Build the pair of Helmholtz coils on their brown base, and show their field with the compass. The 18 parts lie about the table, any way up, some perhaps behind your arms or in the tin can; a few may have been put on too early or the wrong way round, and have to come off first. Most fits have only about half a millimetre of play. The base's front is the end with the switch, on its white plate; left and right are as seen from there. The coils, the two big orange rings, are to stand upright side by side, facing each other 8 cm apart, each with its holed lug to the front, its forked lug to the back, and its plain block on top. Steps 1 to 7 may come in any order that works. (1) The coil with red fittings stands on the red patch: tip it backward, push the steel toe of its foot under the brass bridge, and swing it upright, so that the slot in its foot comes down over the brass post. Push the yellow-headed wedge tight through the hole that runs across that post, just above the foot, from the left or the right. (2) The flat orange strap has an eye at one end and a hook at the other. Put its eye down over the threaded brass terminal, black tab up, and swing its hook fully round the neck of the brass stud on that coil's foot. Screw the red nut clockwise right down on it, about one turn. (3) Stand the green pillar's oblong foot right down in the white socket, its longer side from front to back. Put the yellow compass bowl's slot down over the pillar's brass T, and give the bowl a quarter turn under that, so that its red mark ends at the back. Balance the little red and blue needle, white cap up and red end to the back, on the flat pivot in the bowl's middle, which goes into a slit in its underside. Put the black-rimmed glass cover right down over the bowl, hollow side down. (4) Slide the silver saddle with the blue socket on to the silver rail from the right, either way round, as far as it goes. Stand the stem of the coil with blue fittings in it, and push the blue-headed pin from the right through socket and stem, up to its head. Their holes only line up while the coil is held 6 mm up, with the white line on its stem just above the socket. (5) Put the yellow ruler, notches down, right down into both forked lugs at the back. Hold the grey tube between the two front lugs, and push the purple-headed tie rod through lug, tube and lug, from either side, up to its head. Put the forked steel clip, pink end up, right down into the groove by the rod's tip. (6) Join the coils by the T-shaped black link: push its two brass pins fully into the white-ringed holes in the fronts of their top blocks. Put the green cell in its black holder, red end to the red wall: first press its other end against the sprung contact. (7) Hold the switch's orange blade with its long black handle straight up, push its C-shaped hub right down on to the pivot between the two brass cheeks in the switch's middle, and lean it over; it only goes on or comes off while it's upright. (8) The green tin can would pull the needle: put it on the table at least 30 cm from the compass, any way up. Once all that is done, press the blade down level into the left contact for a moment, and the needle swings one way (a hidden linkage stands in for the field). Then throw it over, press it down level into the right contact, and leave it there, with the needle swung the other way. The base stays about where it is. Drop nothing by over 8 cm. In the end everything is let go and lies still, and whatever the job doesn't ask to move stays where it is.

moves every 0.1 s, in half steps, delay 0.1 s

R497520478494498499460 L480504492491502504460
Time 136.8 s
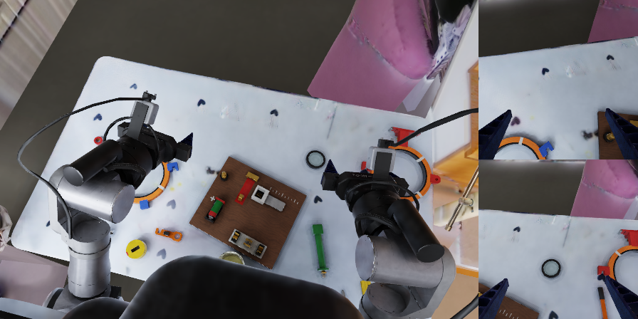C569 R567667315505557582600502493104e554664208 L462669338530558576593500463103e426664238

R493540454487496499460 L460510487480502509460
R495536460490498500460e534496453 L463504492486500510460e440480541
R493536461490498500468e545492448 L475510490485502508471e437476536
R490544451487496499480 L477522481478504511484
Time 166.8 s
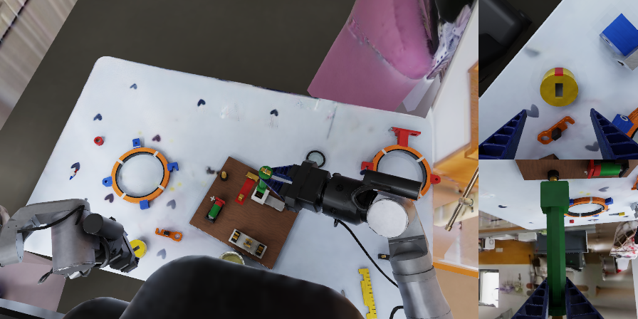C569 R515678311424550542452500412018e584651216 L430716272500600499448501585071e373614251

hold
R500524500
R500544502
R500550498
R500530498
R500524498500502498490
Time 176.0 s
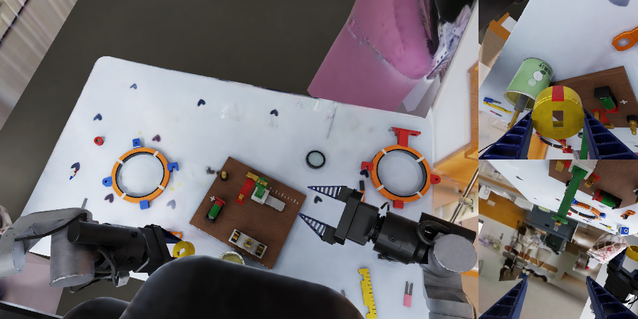C569 R539677294419533549467544416064e586650198 L472699268553585500457527586052e373617248

R512488481516496498500 L568464492500500475490
R510490481516496498500 L566464493500500475490
R508488482516494498500 L566462493500502473490
R508490482516494496500 L566462493500502473490
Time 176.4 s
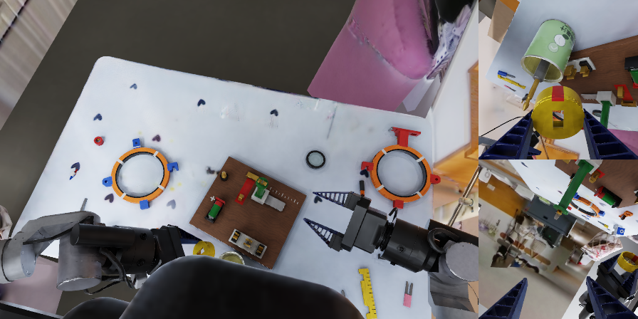C569 R541674290417528549472555421064e586650195 L486691266568573500463534587052e375622247

R506492480516496496500 L565466495500500475490
R503492479516494498500 L566466493500500475490
R504494481516494498500 L564466493500500475490
R504496481516496498500 L565466495500502475490
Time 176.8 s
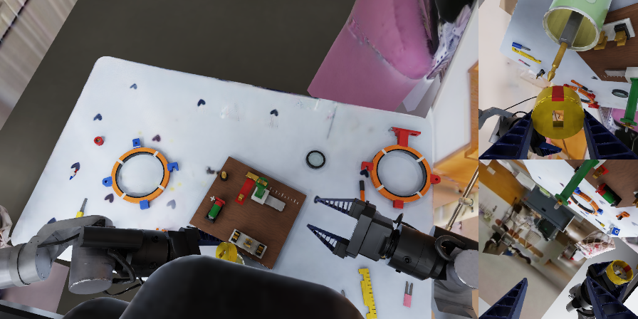C569 R542672286416524548477565427064e585650193 L499684265580560500470540587052e379630247

R499498480516496498500 L565466495500502475490
R499498480514494499500 L563466495501500477490
R497498478516494498500 L564470501500500475490
R496502476518494498500 L568472510501500471490
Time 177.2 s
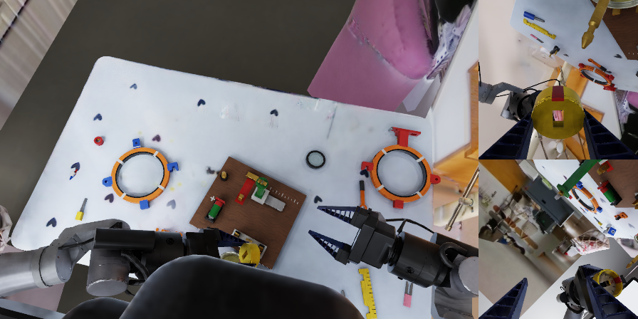C569 R542672282414520548481574435064e583651191 L512677264590545500478544587052e384637248

R497502478514496499500 L555480514501500477490
R497502480514496499500 L551488523499502478490
R495502481516496498500 L549490532501502477490
R496502482512496499500 L541500533502500483490e542468609
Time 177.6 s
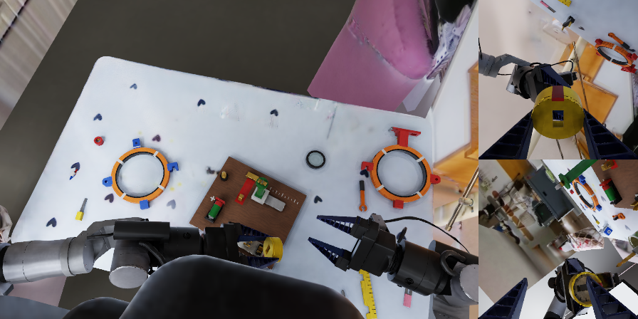C569 R541672277413515546485581444064e581652189 L524673269596527500487547587052e391639258

R497502488508498498500 L527502518502502489490
R498502492506498499500 L519506518502502491490
R498502492506498499500 L517502519502502491490e531486542
R499502494 L516504517503502493490e526498525
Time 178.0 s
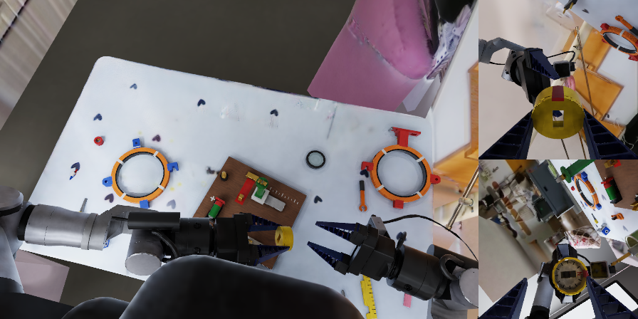C569 R541672275412514545487585448064e580652188 L528673273598519499491548587052e398634274

R499500494502498501500 L514502515501500494490
R499500494504498501500 L511500512
L511500510501500496490
R500500498502500500500 L511498510
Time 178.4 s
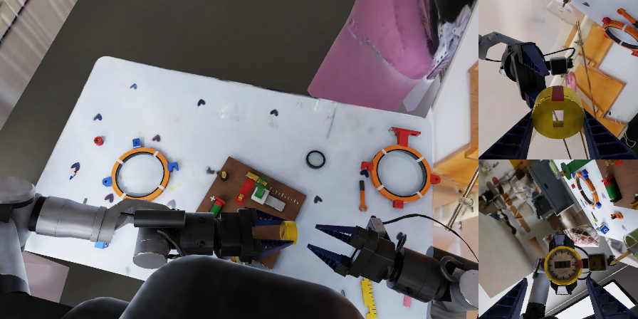C569 R540672274412513545487586450064e580652188 L531673275599516500493548588052e402634277

L508502508499500496490
R499500496502500500500 L508500508499500494490
R497500497 L508500506
L505500503
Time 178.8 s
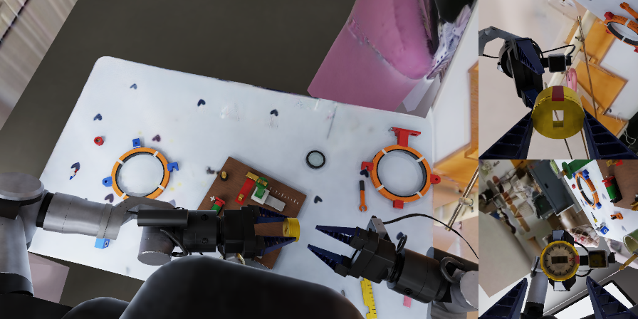C569 R540672273412513545488586451064e580652188 L532674277599513500494548587052e404634278

hold
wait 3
R483506508502500500500
R468508514
R466504514
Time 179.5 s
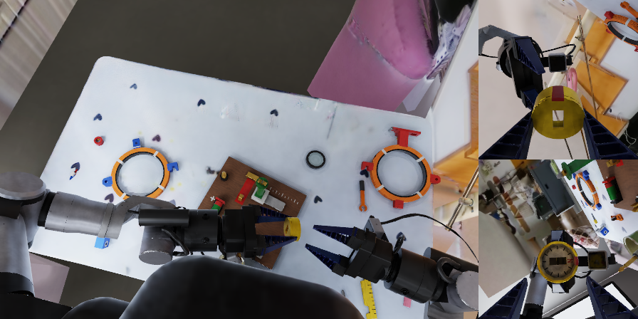C569 R537673274412513545488587452064e579653188 L532674277599513499494548587052e405634279

R472502513
R478502511
R480502509
R487500507
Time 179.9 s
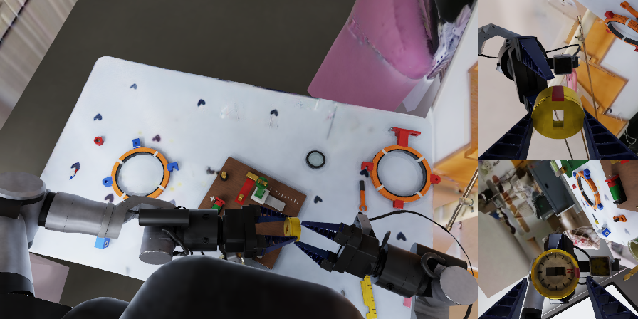C569 R533674277412513545488587452064e576655189 L532674277599513499494548587052e405634279

R489500507
R489500507
R487500507
R487498507
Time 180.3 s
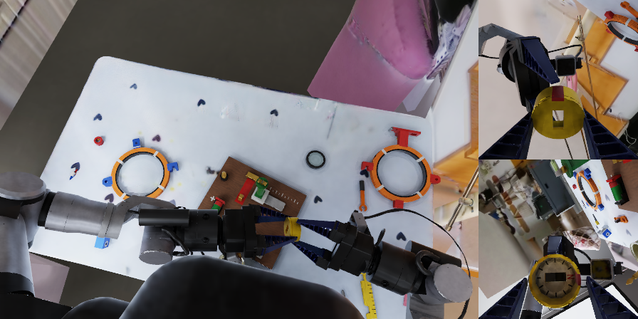C569 R531674278412513545488587452064e575655189 L532674277599513499494548587052e405634279

R487498507
R493500504502498500460
R497500503502498500460
R499500502500498500460
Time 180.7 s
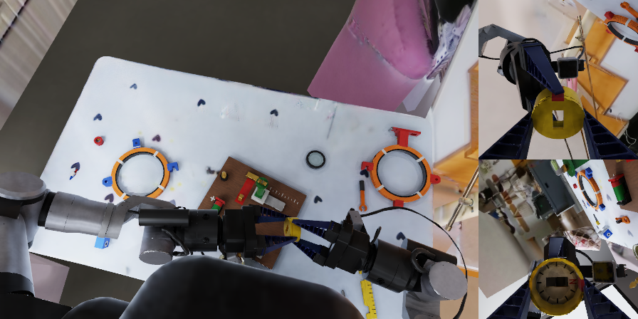C569 R529674278411512545488587452052e575656190 L532674277599513499494548587052e405634279

R498500500500500500460
R500500500500500500460
hold
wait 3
L500498500500500500514
